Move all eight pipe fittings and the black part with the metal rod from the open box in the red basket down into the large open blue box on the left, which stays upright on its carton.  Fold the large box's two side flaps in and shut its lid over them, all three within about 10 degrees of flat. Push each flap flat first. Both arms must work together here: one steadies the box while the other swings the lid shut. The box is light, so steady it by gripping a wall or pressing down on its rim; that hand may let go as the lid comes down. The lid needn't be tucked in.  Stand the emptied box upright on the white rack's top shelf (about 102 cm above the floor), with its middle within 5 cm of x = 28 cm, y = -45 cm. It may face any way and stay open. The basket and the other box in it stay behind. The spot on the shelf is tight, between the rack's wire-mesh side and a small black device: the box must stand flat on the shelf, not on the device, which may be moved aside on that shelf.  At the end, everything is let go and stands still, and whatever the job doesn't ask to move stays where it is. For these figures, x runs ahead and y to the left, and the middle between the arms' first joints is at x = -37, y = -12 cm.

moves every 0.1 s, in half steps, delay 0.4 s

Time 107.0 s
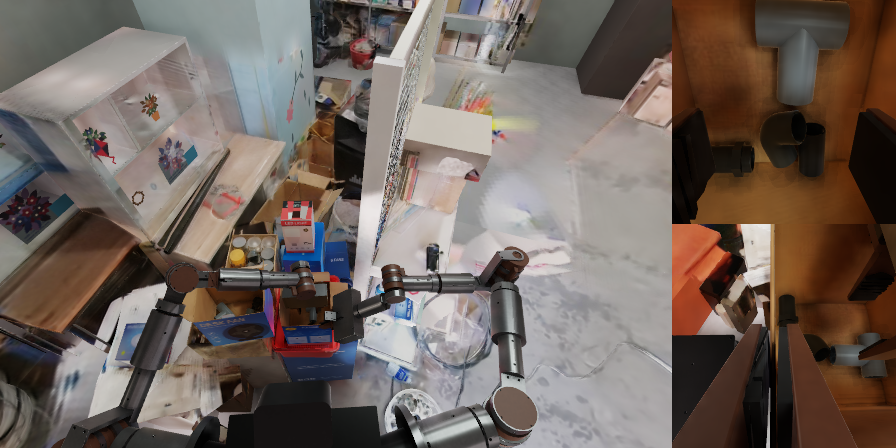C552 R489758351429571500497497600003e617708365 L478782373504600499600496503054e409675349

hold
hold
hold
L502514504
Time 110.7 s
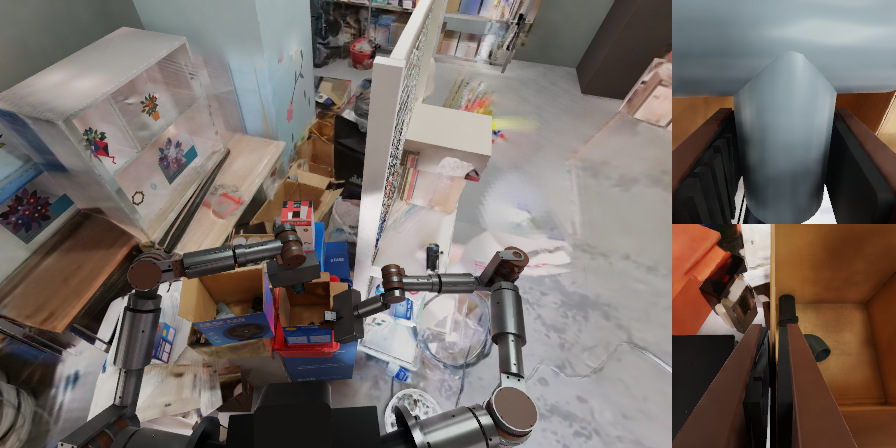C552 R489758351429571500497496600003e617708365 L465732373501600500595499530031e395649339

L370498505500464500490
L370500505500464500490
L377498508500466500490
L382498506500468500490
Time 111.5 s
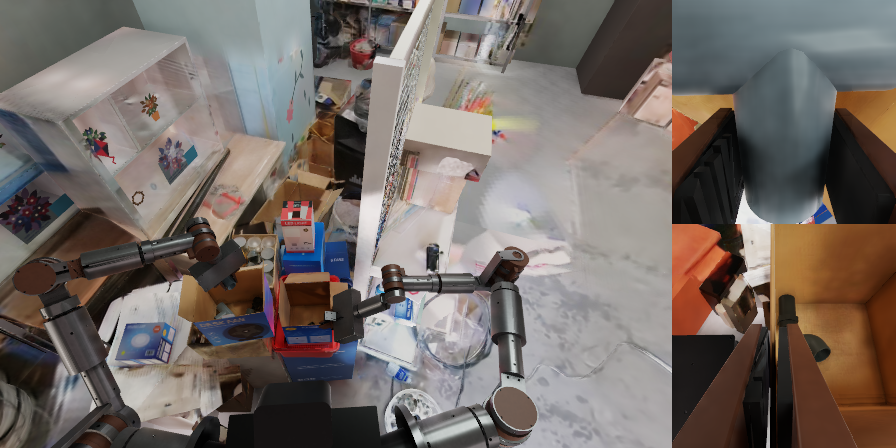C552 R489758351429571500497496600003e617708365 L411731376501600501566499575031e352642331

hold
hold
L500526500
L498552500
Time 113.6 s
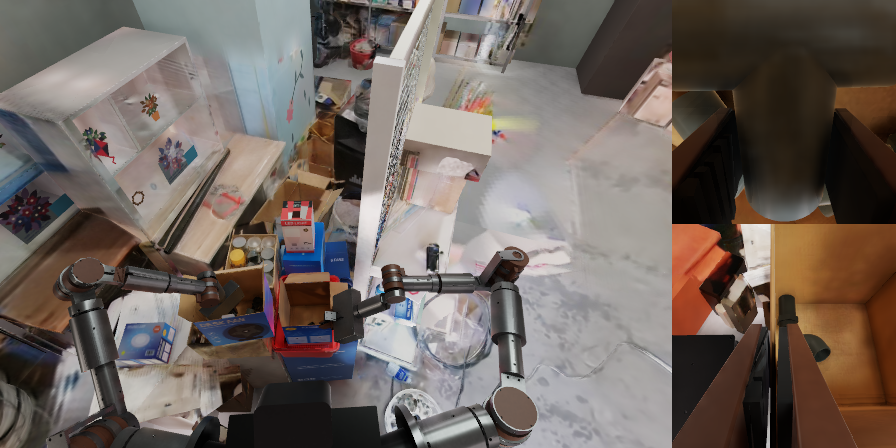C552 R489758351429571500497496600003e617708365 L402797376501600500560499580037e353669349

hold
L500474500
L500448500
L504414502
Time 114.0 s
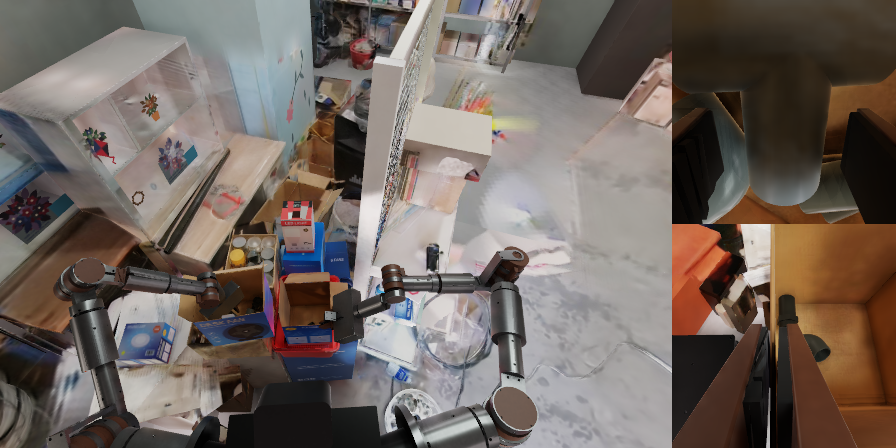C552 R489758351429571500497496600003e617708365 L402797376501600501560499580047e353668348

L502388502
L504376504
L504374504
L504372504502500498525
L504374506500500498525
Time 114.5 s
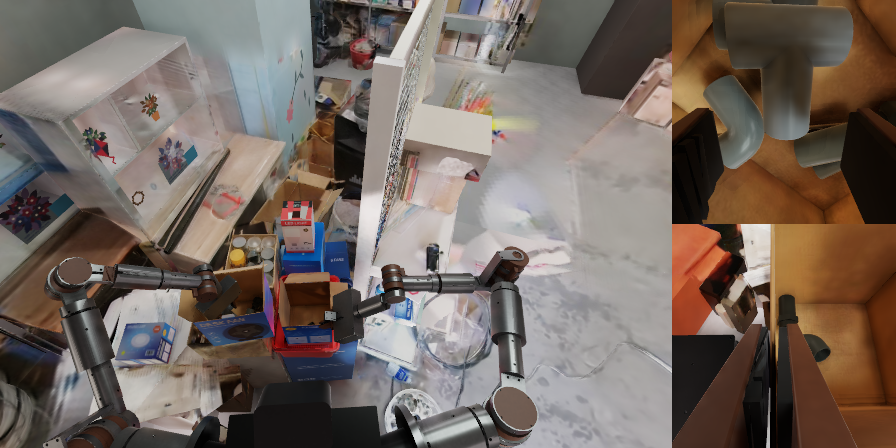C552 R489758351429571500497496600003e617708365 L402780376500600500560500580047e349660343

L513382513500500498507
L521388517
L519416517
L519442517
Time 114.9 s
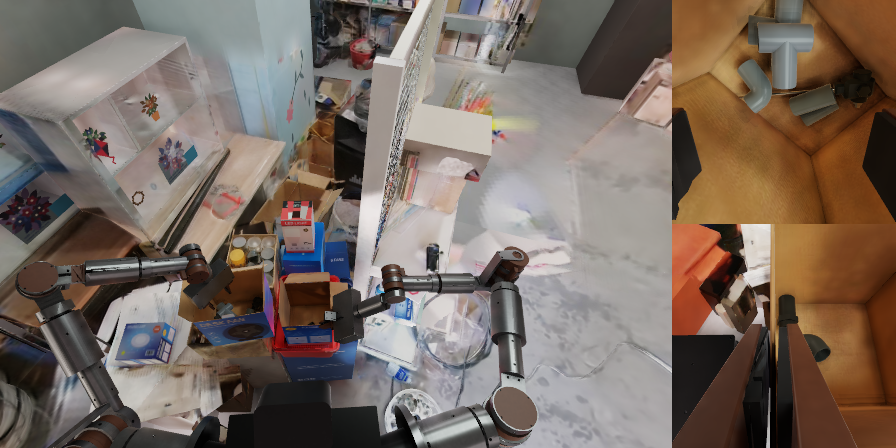C552 R489758351429571500497496600003e617708365 L402753376500600500560500580072e346649335

L510472509
L502494502
hold
hold
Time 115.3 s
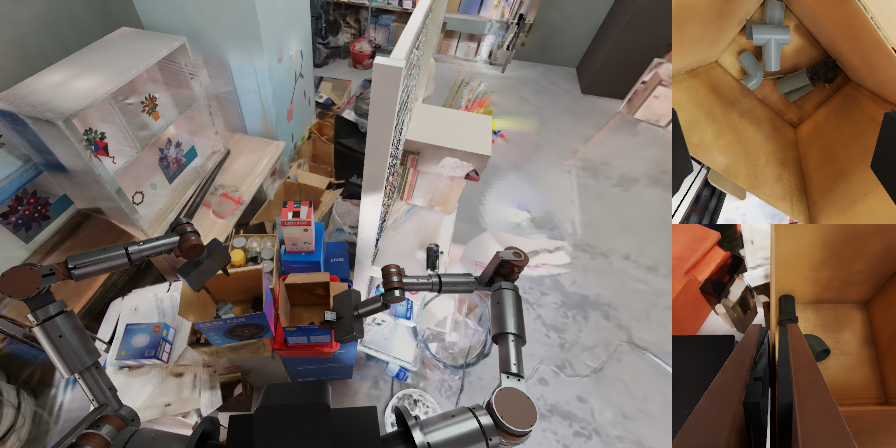C552 R489758351429571500497496600003e617708365 L406734380501600500560499580072e347643330

R504488492492500496498
R509476486486500491498
R511462481479500487498 L524500497500506500500
R513454475469500482498 L548500495500512500500
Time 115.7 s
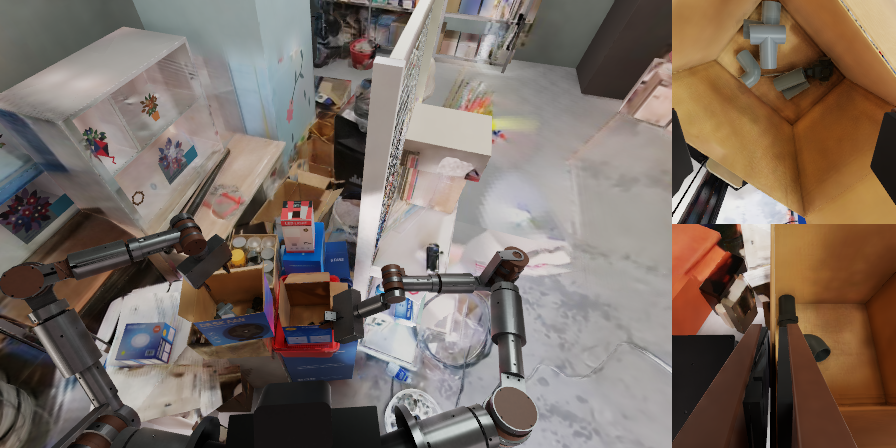C552 R489758351429571500497496600003e617708366 L406733380502600501560498580072e349642330

R511454477469500480498 L579502492500520502500
R511458477469500480498 L603502489500526502500
R489476511483500489498 L613502488500528500500
R465492548 L617502488500530500500
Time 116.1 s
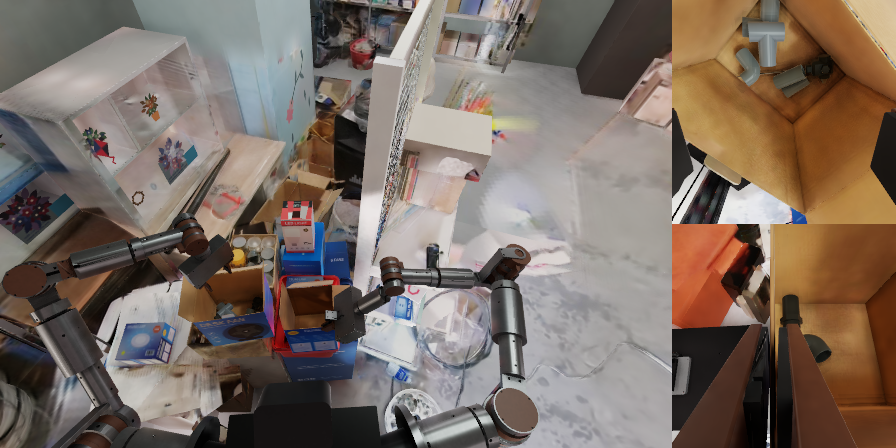C552 R492751346437577487497515599003e614704367 L411733380501600500563499577072e354642332

R494498508 L617502486500530502500
R526500457 L617502486500528502500
R515518481516500509498e530520494 L617504486498530502500
R493534516529500520498e530534494 L619504486498530500500
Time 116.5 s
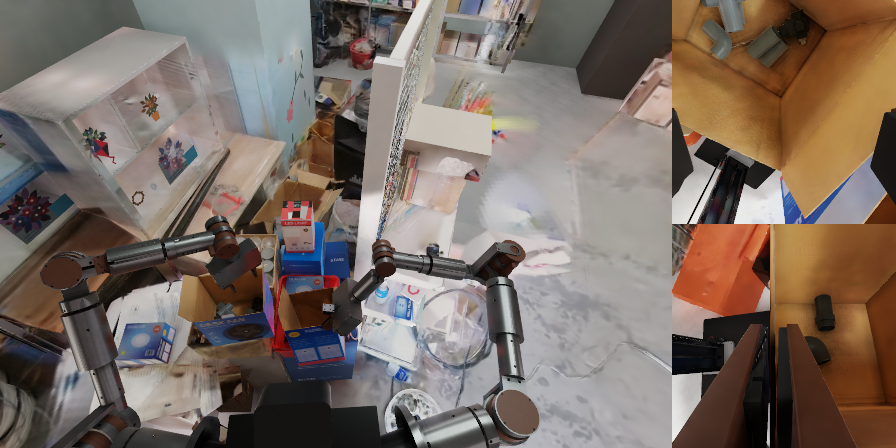C552 R490745348444580476499528596003e609701368 L435733378501600501578499562072e371643336

R487544521531500522498 L615504486500528500500
R489548523533500520498 L607506486500526502500e605530489
R493542520525500513498 L571524490500522502500
R495534514518500509498 L534536496500516500500
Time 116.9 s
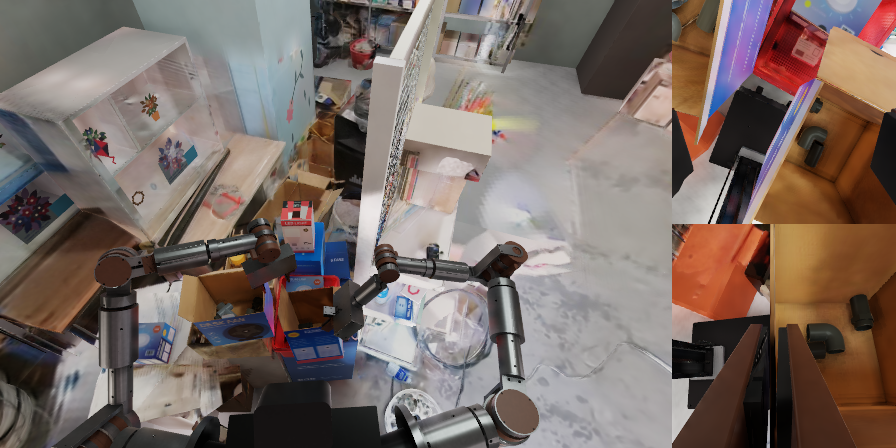C552 R491749347436576488497513599003e613704367 L463733375500600500591500541072e395647338

R498518506510500507498 L510522499500508500500
R502504500 L502506498
hold
hold
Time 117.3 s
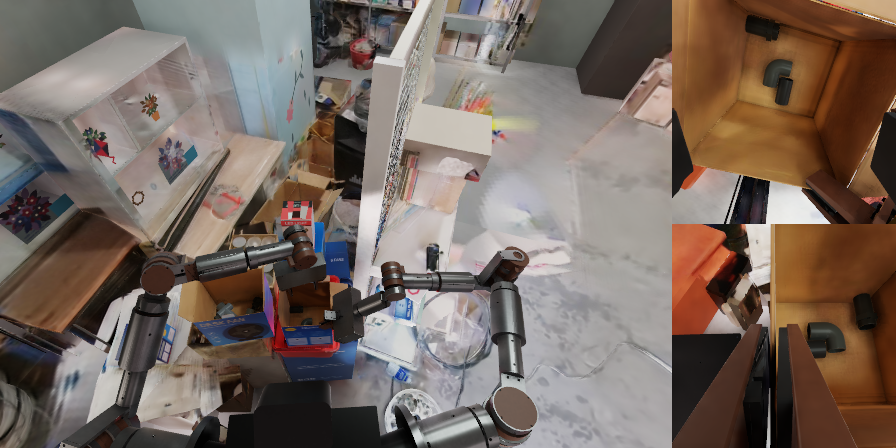C552 R489756351429571501497496600003e617709366 L476737372499600499596501527072e408652338

hold
L501516484486508497467
L502532466474516497467
L505556444458524494487
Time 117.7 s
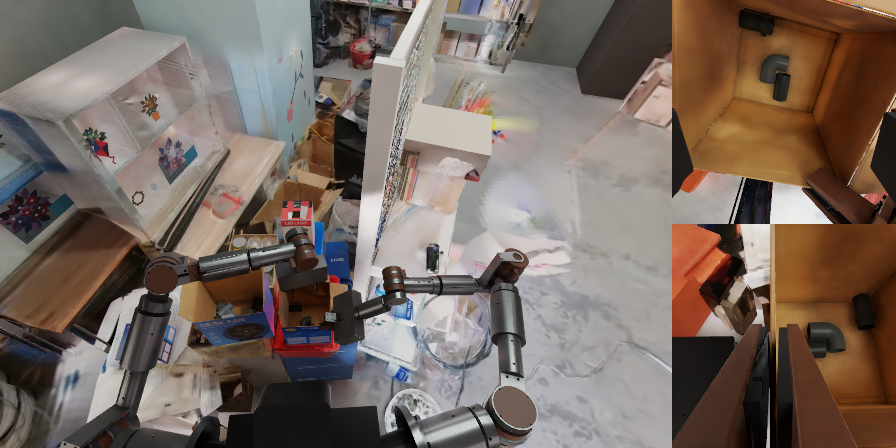C552 R490758350429570501497496600003e618711365 L476738372499600500596501526072e408654339

L506572428446530493500
L502594452464518496500
L503610482484506497500
L496596494494504500500
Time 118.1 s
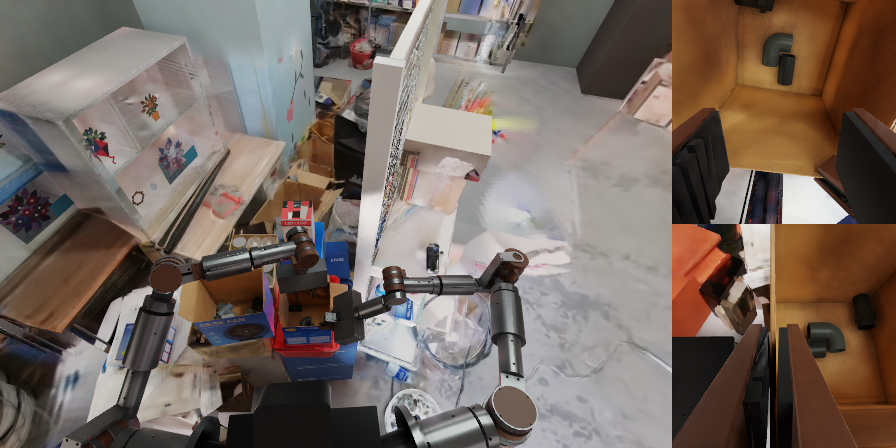C552 R490757350429570501497496600003e618711365 L477744365501598481599502513041e409662343

L496582496
L498568498
L498560498
L500562498500494498500
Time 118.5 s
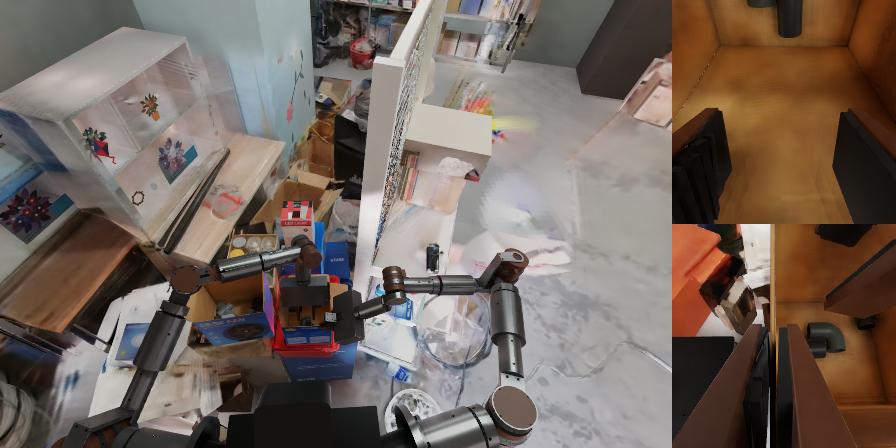C552 R490757350429570501497496600003e618711365 L477765359500593464600501505040e411678349

L504566498500492496500
L502556498498494496500
L502548500498494498500
L500526500
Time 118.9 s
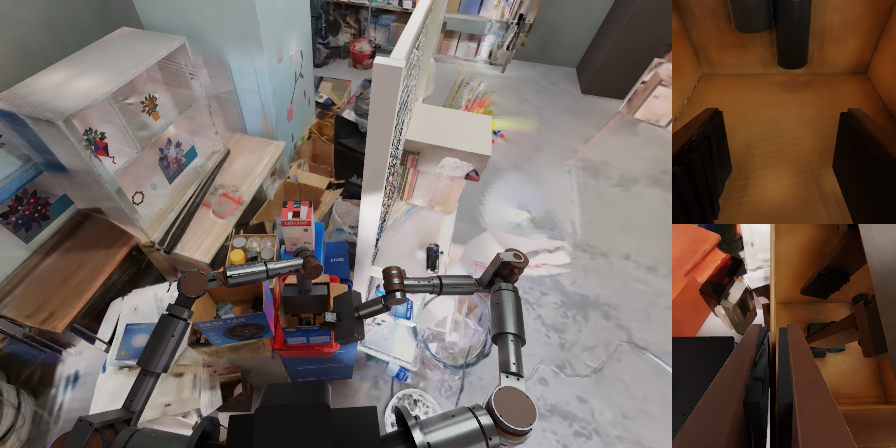C552 R490757350429570501497496600003e618711365 L478779359502593465600500505040e411686351

L500506498
hold
hold
L502514494502502498500
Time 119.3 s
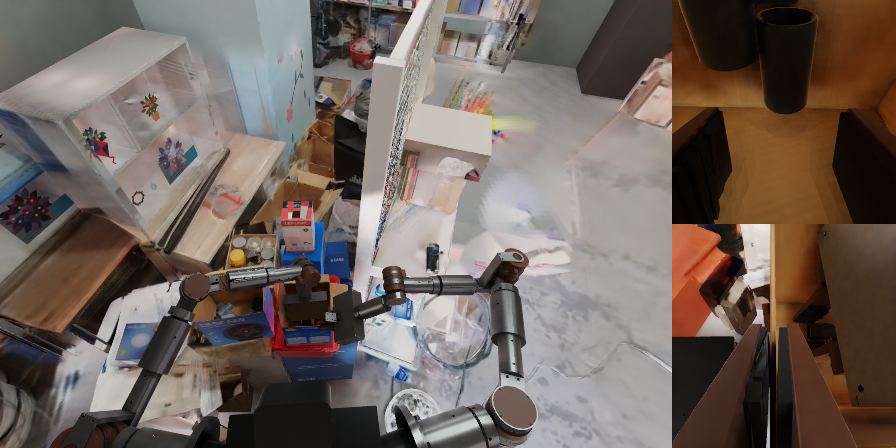C552 R490757350429570501497496600003e618711365 L478789359505593464599499510040e410691352

L503528488502504498500
L501528486
L501528488
L501528488
L499528488
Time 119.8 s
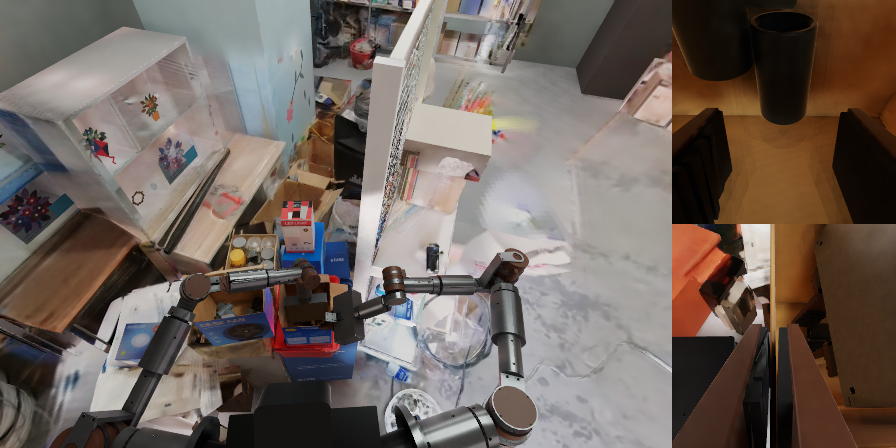C552 R490757350429570501497496600003e618711365 L478791358506593465600497509040e410692352

L498516494500500500460
L500504498500500500460
L500500500500500500475
L500500500500500500475
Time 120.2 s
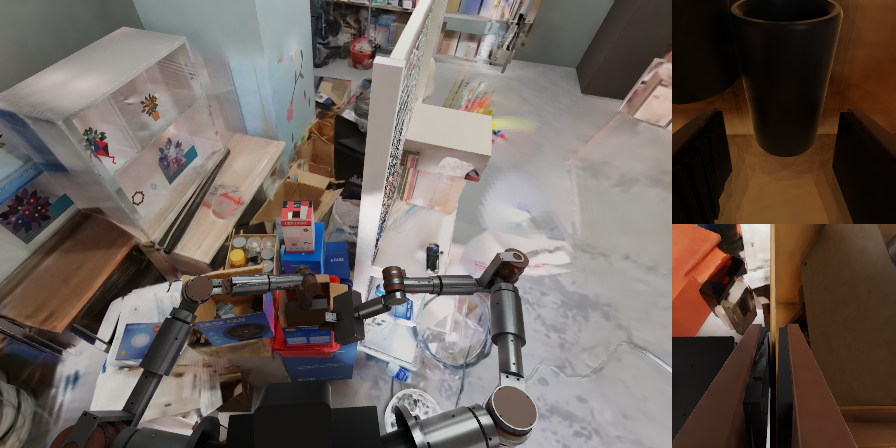C552 R490757350429570501497496600003e618711365 L478797356506593465600497508040e411695352

L500500500500500500475
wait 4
L500478508
L499458516
L501446518
L501440516500502500490
L499424510500506500490
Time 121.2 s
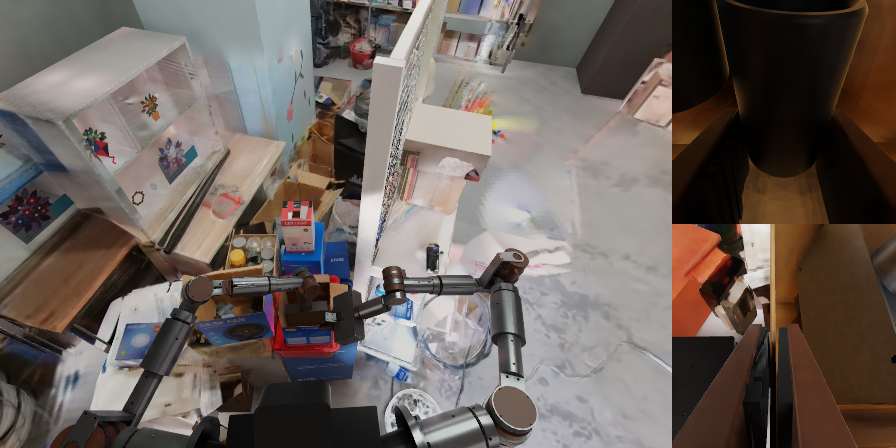C552 R490757350429570501497496600003e618711365 L478797356505594465600498508026e411694352

L498412504502508500490
L502396502
L504386500
L504378500
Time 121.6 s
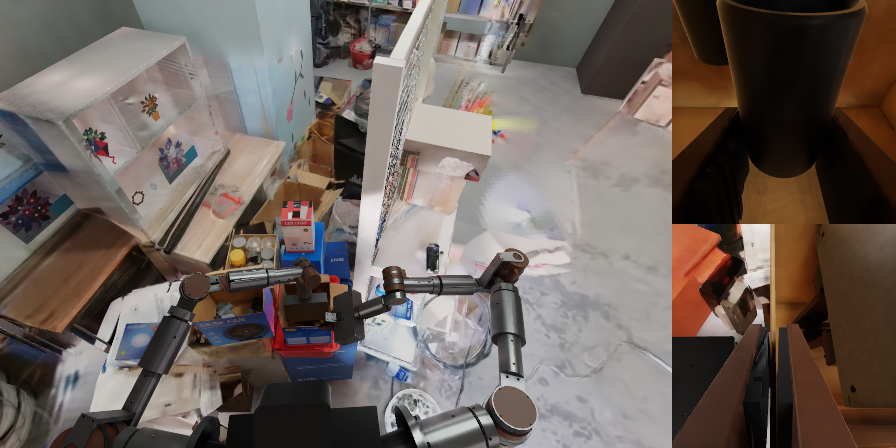C552 R490757350429570501497496600003e618711365 L478780359503594465600498505026e410686351

L504372502
L498372504502496498490
L490374503504492498490
L444410507504490500490
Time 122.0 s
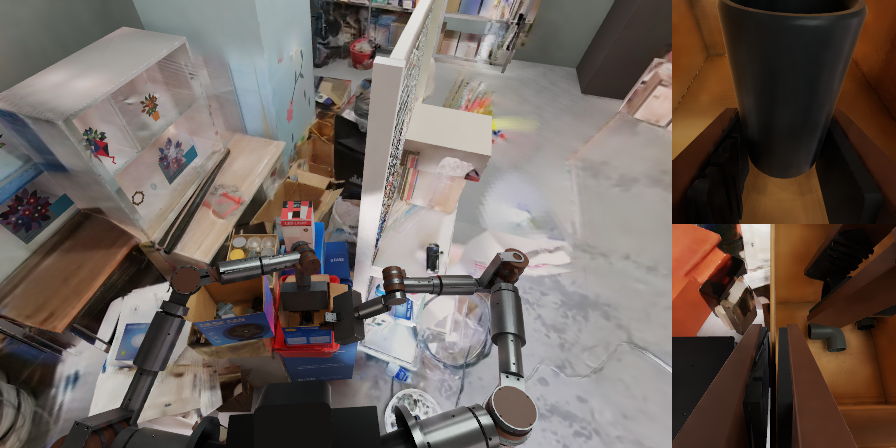C552 R490757350429570501497496600003e618711365 L478759358503594465600498503026e409675349

L403448513504486500490e389458508
L383474516504486502490
L375492516504488500490
L373498515504488500490
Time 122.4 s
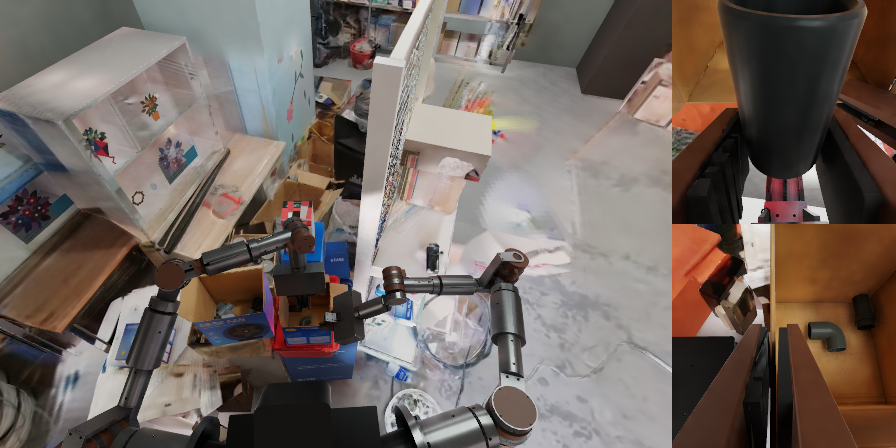C552 R490757350429570501497496600003e618711365 L473734359505594467600497508026e400662346

L371496517504486500490
L375498514502488500490
L381498512502488502490
L411498509502490502490
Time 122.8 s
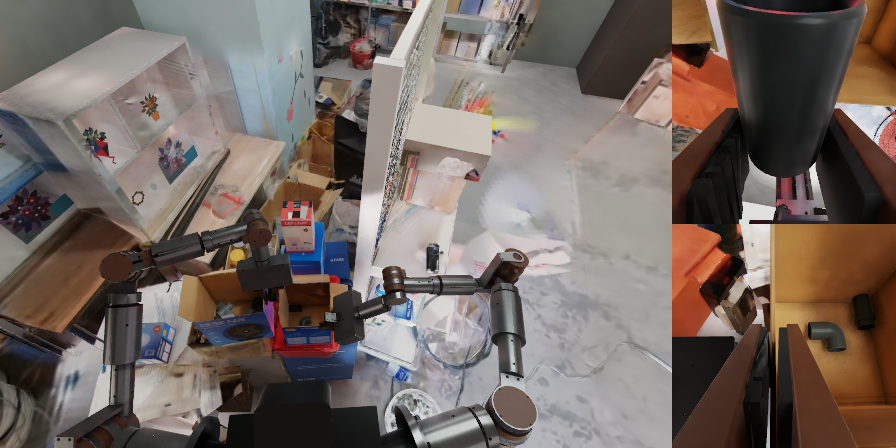C552 R490757350429570501497496600003e618711365 L446731362507595470598499517026e375657346

L438498507502494500490
L470500504
L494500500
hold
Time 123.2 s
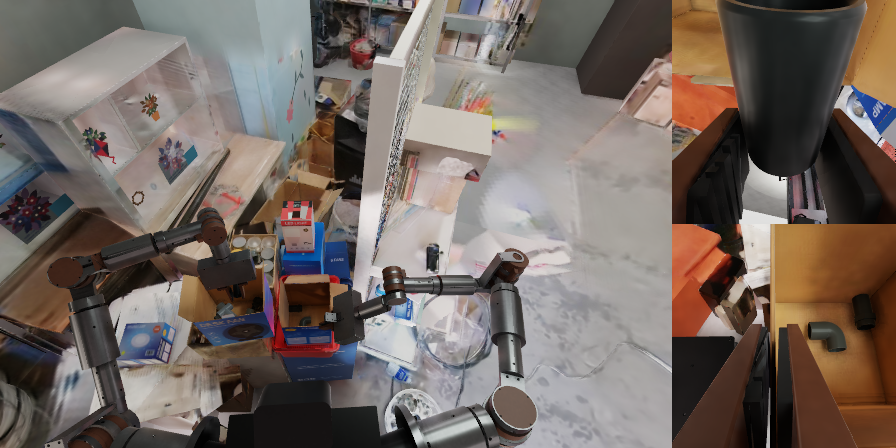C552 R490757350429570501497496600003e618711365 L422731365508596472596499526026e354656342

hold
L500524500
L500546500
L498576498
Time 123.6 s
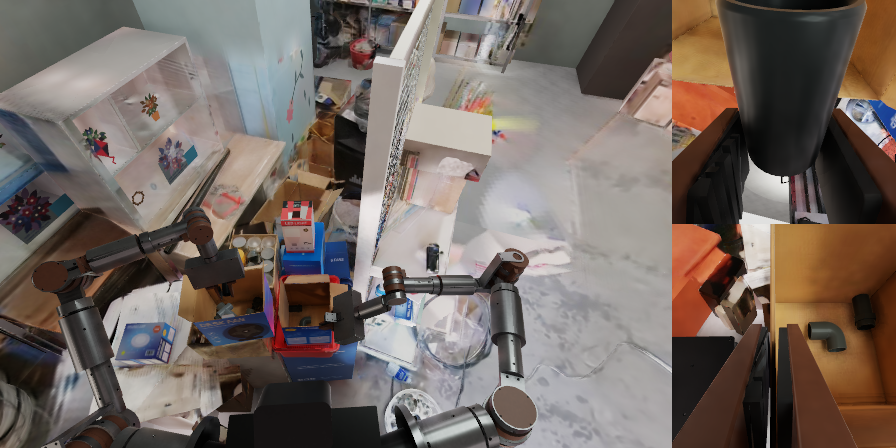C552 R490757350429570501497496600003e618711365 L418731365508596473596499528026e348658341

L498600498
L498610498
L498614498
L498614496
L496616496
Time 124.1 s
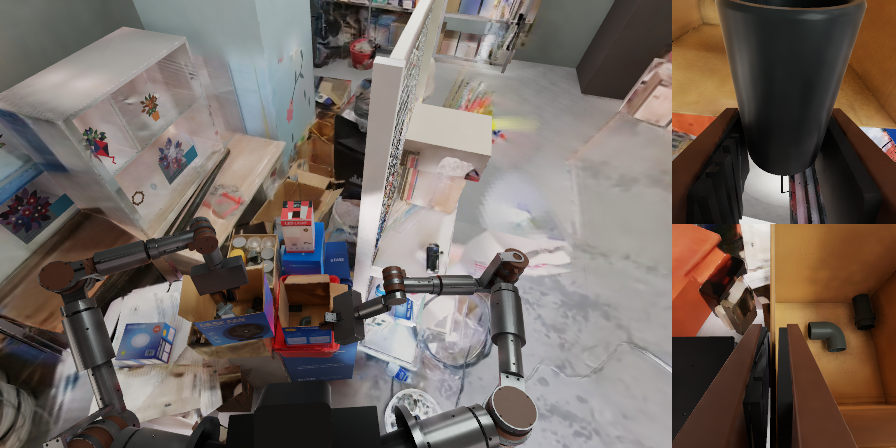C552 R490757350429570501497496600003e618711365 L419749365509596474596499527026e348665344

L496608496
L498600496
L498574496e513530513
L498552496e512518509
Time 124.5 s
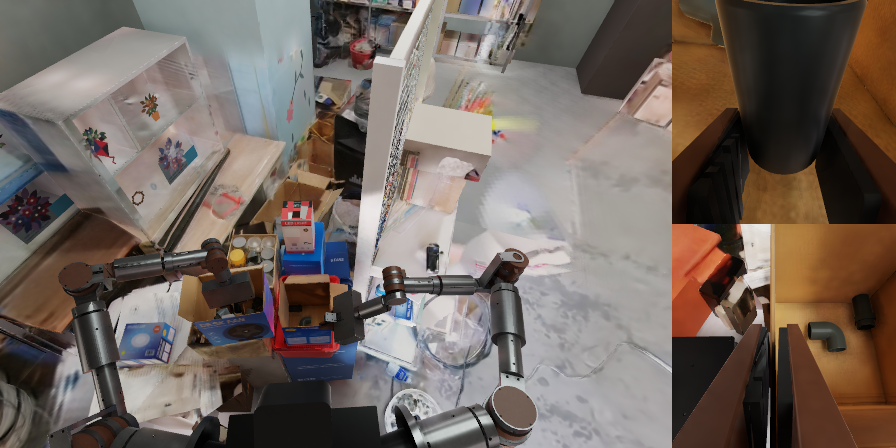C552 R490757350429570501497496600003e618711365 L419771366509596474596499527026e349674349

L498540498
L498534498
L500518500500500500516
L500504498500500500516
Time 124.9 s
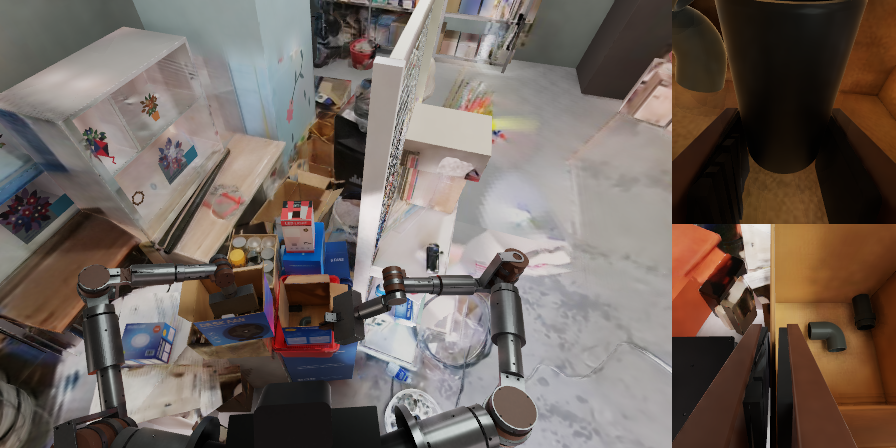C552 R490757350429570501497496600003e618711365 L418787365509596473596499528026e351682352

L500500500500500500509
hold
hold
hold
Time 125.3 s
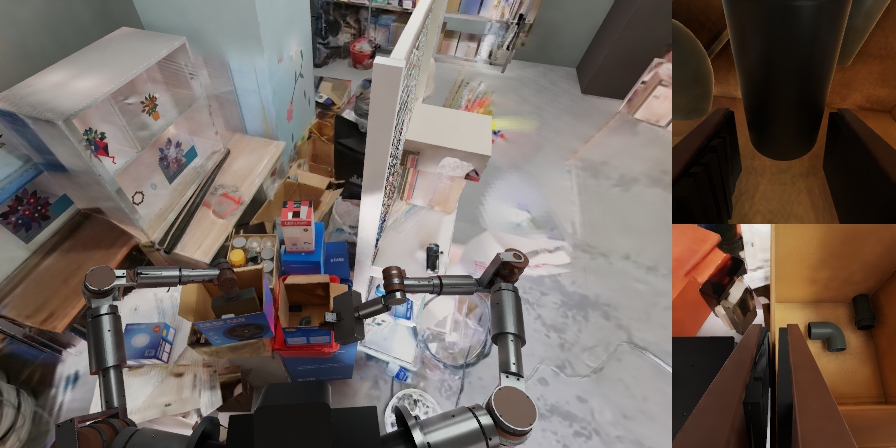C552 R490757350429570501497496600003e618711365 L418792365509596473596499528042e352685353

L500472500
L500444500
L502410502
L500384502
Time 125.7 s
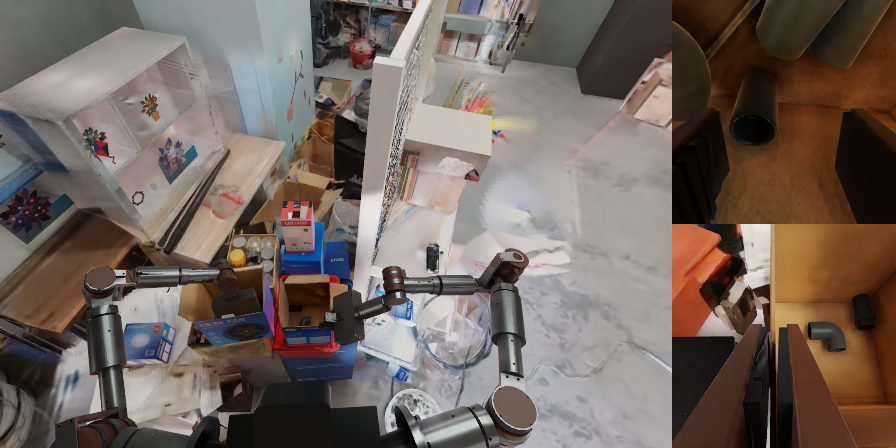C552 R490757350429570501497496600003e618711365 L418791365508596473596499528042e351682352

L502374504502500498530
L504372504506500500530
L497372516518500503510
L491376528528500505500
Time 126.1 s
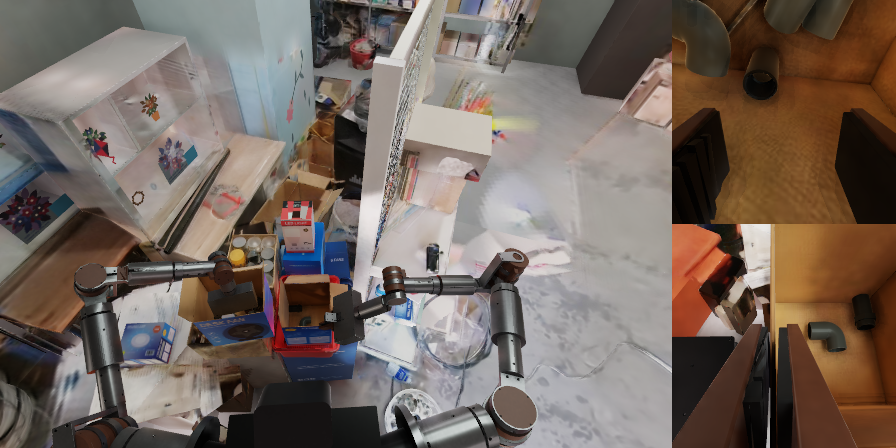C552 R490757350429570501497496600003e618711365 L418771365508596473596500527052e349673348

L475394553528500507500e498428460
L464416576526500507500e502448468
L469442564520498505500
L478464545514500503500
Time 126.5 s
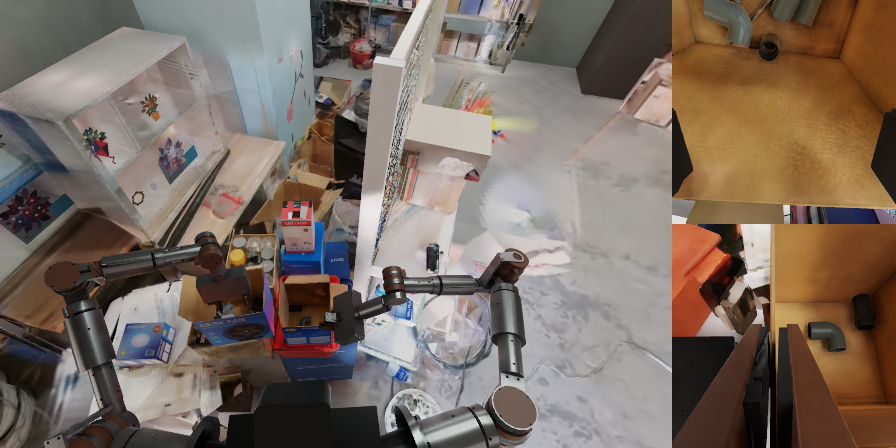C552 R490757350429570501497496600003e618711365 L417747367506598484596499527072e347661342

L489482523508500502500
L498496506
hold
hold
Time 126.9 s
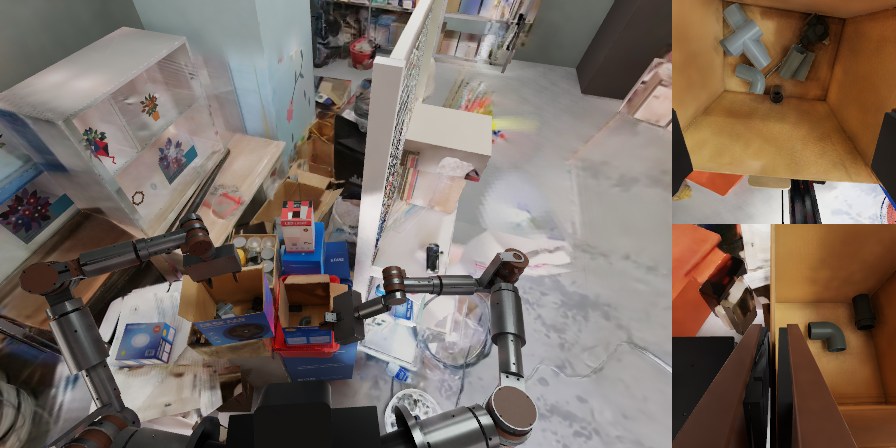C552 R490757350429570501497496600003e618711365 L411734381502600499596499527072e347652337

L524500497500502500500
L546500492500504500500
L577502488500508502500
L599502487500510502500
L609502484500510502500
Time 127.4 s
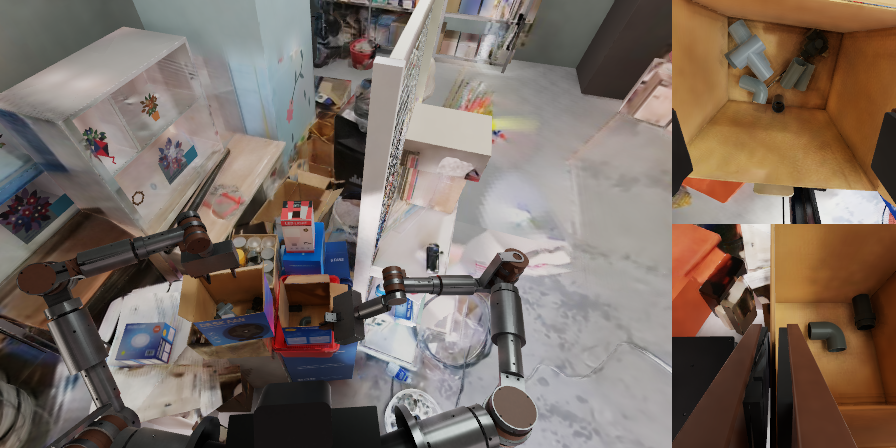C552 R490757350429570501497496600003e618711365 L411733382501600500596499527072e350651337

L611500484500510502500
L611500484500510502500
L613502484500510502500
L615502482500512500500
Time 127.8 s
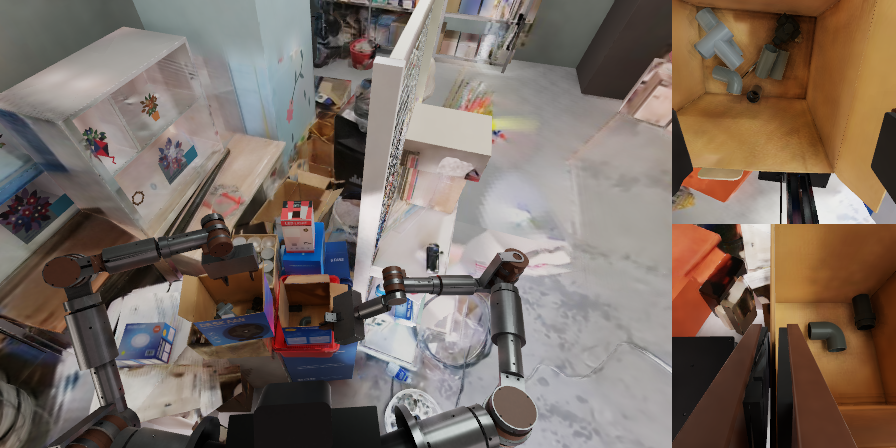C552 R490757350429570501497496600003e618711365 L431733379500600500598500521072e365650340

L615502482500512500500
L607504484500510502500
L601506483500510502500
L569520490500508502500
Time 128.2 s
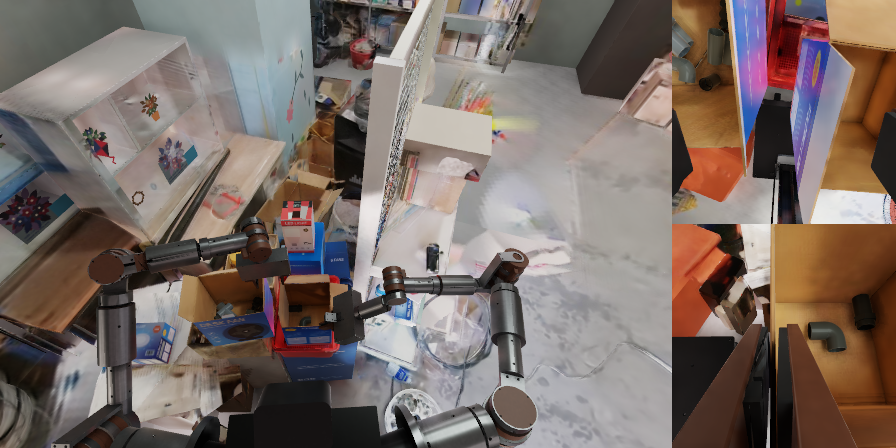C552 R490757350429570501497496600003e618711365 L456733376500600500599500514072e387650341

L534534494500506500500
L512520497
L502504498
hold
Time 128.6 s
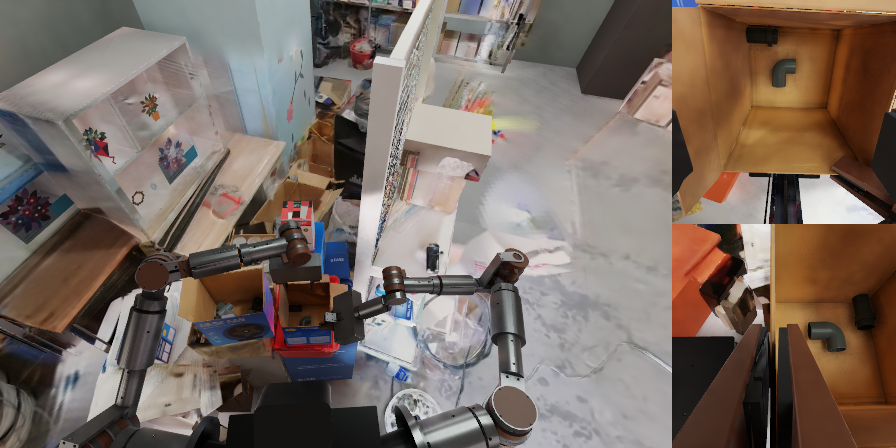C552 R490757350429570501497496600003e618711365 L476735372499600500600501506072e405654340

hold
L498528494
L497554488
L493586486
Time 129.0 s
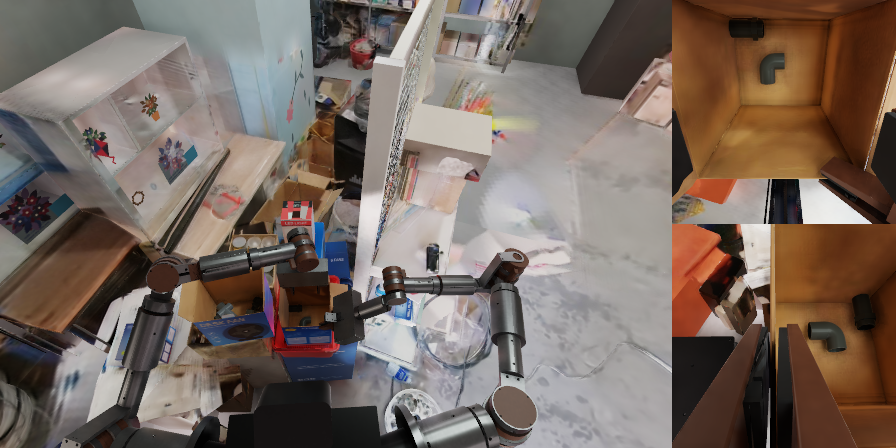C552 R490757350429570501497496600003e618711365 L478737372499600500600501505072e408657341

L491612484
L491614489
L494608496
L496588498
L496570498
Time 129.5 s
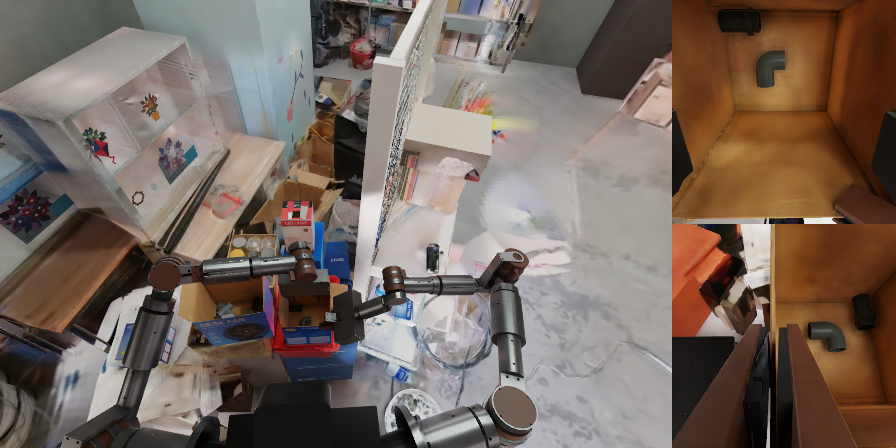C552 R490757350429570501497496600003e618711365 L477755369500600500600500505072e407661343

L494568500500500504500
L492572500
L492566498
L494556498500502504500
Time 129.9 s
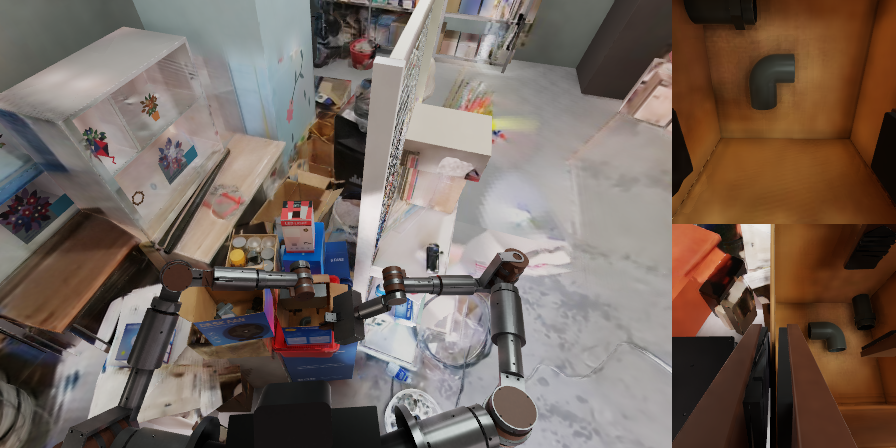C552 R490757350429570501497496600003e618711365 L476774369500600500600500505072e409670347

L496530498
L498508498e496512506
Le492508506
hold
